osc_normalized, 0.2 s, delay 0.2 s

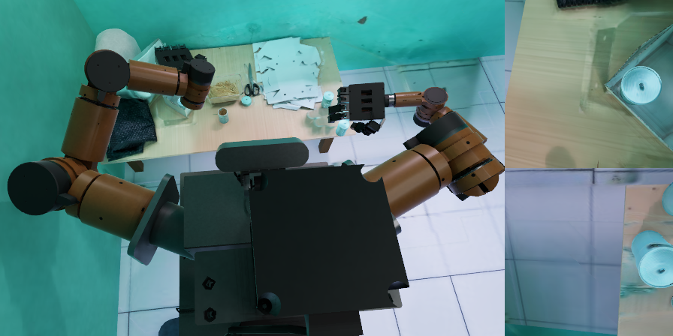R 359 -368 104, 19 -5 -98, -64 -77 -9, 66, tips -96 -70 153, -116 -140 155, -89 -155 152, -37 -90 42, -19 -109 34. L 595 242 140, -10 -3 -99, 59 80 -9, 28, tips -92 76 146, -107 126 141, -62 119 146, -37 91 42, -19 109 34. Camera -281 27 1224, 39 -2 -92, -8 -100 -2

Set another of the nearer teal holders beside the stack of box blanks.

[0.004, -0.003, -0.088, 0.000, 0.000, 0.000, 0.12, 0.000, 0.000, 0.000, 0.000, 0.000, 0.000, 0.000, 0.000, 0.000, 0.000, 0.000, 0.000, 0.000, 0.000, 0.000, -0.021, 0.008, -0.117, -0.007, 0.023, 0.035, 0.66, 0.000, 0.000, 0.000, 0.000, 0.000, 0.000, 0.000, 0.000, 0.000, 0.000, 0.000, 0.000, 0.000, 0.000, 0.000]
